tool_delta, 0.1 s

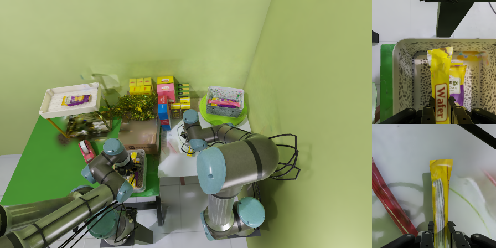R 14 1045 585, 3 99 13, -98 0 21, 21. L -324 1023 379, 0 100 1, -100 0 -6, 21. Camera 1098, -2 83 56, 100 2 0

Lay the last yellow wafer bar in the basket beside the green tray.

R496500475501500506501 L500500512500500500501
